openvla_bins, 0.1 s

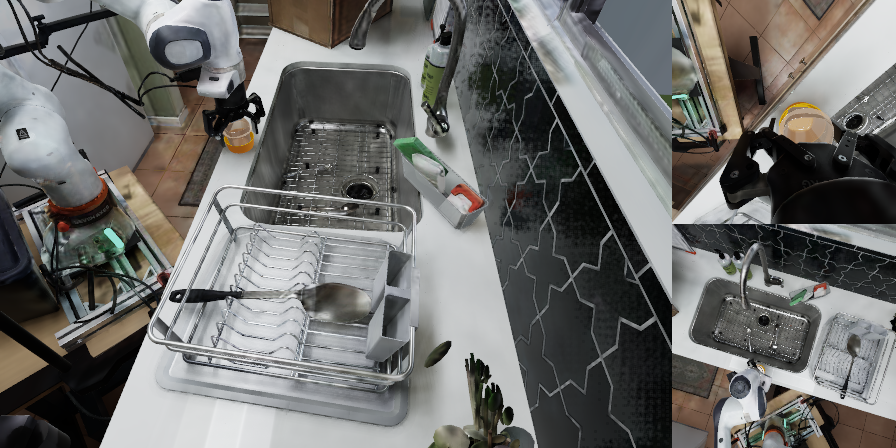R -248 -218 1004, -1 65 76, 81 -44 39, 89. Camera 895, 0 -65 -76

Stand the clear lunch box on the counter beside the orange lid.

128 127 127 128 128 128 255
